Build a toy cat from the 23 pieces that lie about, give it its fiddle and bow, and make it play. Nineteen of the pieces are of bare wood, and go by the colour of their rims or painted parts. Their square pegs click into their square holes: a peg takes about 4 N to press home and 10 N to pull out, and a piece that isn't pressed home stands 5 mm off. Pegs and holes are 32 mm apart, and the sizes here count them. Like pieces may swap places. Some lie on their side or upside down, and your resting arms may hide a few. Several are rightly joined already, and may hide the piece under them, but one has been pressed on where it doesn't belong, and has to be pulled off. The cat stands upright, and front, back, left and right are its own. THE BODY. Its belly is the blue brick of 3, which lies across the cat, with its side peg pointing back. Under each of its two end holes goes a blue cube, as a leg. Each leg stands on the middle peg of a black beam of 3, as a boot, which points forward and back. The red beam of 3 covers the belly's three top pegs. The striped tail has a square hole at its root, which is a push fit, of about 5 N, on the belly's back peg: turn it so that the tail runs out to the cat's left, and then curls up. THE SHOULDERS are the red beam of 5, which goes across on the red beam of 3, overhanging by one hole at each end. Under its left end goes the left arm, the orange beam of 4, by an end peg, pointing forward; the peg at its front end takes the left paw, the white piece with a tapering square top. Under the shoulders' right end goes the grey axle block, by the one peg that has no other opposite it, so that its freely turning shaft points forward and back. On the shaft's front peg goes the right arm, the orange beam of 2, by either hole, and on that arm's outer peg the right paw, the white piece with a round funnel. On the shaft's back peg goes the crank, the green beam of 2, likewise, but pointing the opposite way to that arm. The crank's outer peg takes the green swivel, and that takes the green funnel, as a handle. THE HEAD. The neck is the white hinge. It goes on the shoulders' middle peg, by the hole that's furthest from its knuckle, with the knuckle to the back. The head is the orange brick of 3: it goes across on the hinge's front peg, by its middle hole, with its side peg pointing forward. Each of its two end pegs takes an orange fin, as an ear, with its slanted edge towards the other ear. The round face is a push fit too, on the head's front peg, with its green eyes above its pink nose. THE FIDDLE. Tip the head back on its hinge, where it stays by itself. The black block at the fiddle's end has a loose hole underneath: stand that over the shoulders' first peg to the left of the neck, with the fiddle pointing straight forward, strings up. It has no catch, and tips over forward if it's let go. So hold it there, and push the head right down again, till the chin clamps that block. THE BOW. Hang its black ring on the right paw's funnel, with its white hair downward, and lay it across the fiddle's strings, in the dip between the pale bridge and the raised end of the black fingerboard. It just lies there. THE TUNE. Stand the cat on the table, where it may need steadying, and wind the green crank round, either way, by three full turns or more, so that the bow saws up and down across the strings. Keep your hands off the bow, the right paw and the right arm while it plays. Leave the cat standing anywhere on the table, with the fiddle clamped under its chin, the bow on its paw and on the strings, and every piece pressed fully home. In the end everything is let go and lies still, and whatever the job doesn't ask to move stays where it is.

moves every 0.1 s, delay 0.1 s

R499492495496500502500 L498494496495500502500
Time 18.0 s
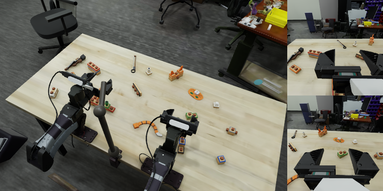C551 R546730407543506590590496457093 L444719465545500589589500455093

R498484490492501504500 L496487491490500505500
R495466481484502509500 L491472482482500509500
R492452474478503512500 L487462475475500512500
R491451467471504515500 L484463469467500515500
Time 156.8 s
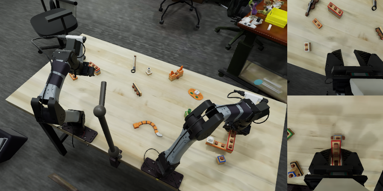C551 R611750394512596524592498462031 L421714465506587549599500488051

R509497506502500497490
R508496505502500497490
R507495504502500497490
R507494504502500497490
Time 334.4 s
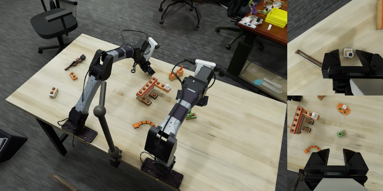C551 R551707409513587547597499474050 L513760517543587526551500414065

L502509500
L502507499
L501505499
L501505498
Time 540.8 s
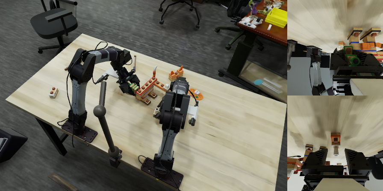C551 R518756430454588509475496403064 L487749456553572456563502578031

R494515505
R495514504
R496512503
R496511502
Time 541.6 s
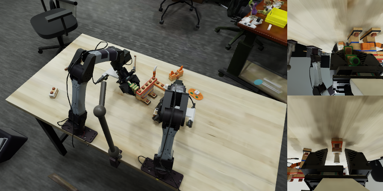C551 R516761432454588510476499403064 L487749456553572456563502578031

R498502498
R498502498
R498502498
R498502498
R498502498
R498502498
R498502498
R498502498
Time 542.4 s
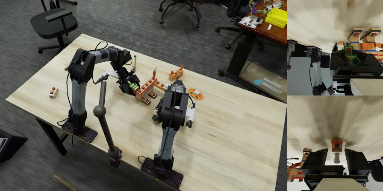C551 R516761432454588510475498403064 L487749456553572456563502578031

R499501499
hold
hold
hold
R500500501500499500460
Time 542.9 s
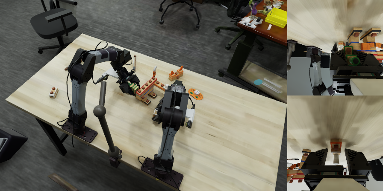C551 R516762431454588510475498403064 L487749456553572456563502578031

R500500501500499500460
R500500501500499500460
R500499501500499500470
R500499501500500500470
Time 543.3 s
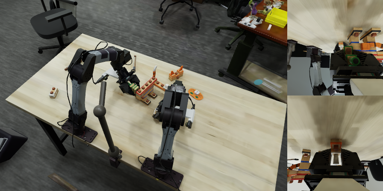C551 R515762431454588510475497403031 L487749456553573456563502578031

R500499501500500500470
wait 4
R500489501
R500479501501499500490
R500468501507492500490
R500461501513485500490
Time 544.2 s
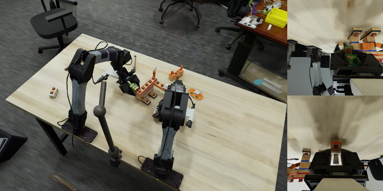C551 R515760432453588509476497403031 L487749456553573456563502578031

R499465501522476499490
R500471503528470498490
R500481504532466497490
R501488503534465496490
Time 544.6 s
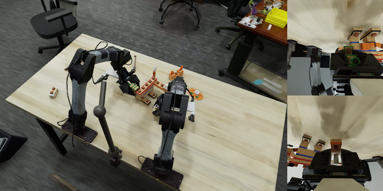C551 R514752432451586514501517401031 L487749456553573456563502578031

R501492504536464495490
R501489507539464493490
R501487511541464492490
R501486511542465491490
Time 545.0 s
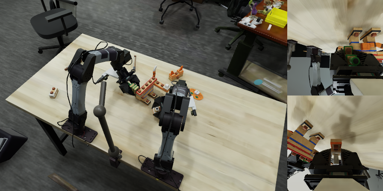C551 R513753430448583520529539413031 L487749456553573456563502578031

R501486511543466491490
R502486511544466490490
R501485512544467489490
R501484512545467488490
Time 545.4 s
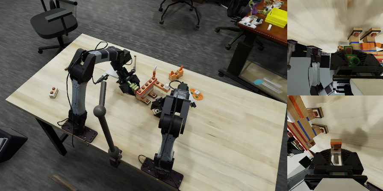C551 R513753429445578529556561443031 L487749456553573456563502578031

R501484512546468487490
R501484511547469486490
R501484511547470485490
R501483512548471484490
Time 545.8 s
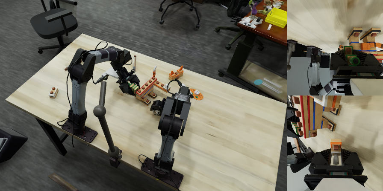C551 R512754428442572538573567486031 L487749456553573456563502578031

R501482512548471484490
R501481512548472483490
R501481511548473482490
R500481511549474481490
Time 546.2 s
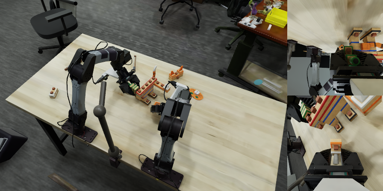C551 R512755428440564547579554529031 L487749456553573456563502578031

R500481511547475481490
R499482512546477481490
R495483515541480483490
R491486517536482484490
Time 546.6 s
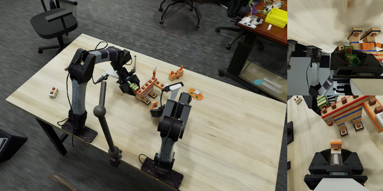C551 R512756429437556555575524561031 L487749456553573456563502578031

R487488521527488489490
R482492522520492493490
R484497519513496497490
R489500517508499498490
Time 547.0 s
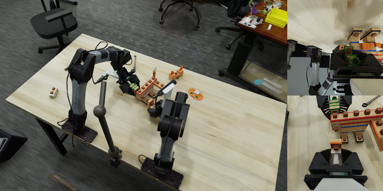C551 R508756434435550558568502574031 L487749456553573456563502578031

R495498516507501499490
R497497515506502499490
R500495512505502499490
R501495509505502499490
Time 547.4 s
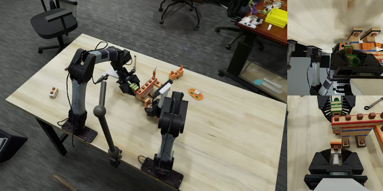C551 R505757437435549558566501575031 L487749456553573456563502578031

R503494507504502499490
R503494506504501499490
R502495505504501499490
R502495505504501499490
